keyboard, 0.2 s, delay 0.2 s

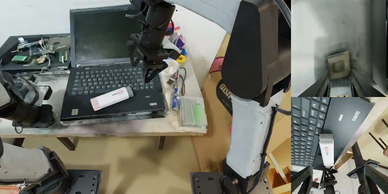R -14 396 369, -28 94 -18, 48 -2 -88, 74. L -333 552 287, 0 96 29, 100 0 0, 30. Camera 570, 0 82 57, 100 0 0

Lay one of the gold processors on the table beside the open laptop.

R> x1 L> z18
